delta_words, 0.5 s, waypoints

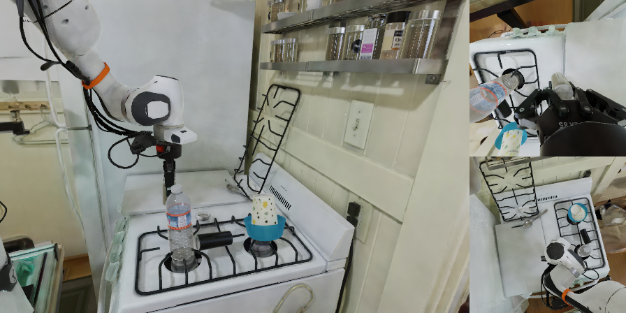R -189 384 738, -1 100 -3, -23 2 97, 44. Camera 505, 2 33 94, 100 -5 0

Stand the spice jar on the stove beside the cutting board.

R left 16 down 19 near 31 tipaway 1 ccw 1 tipright 1 close 40
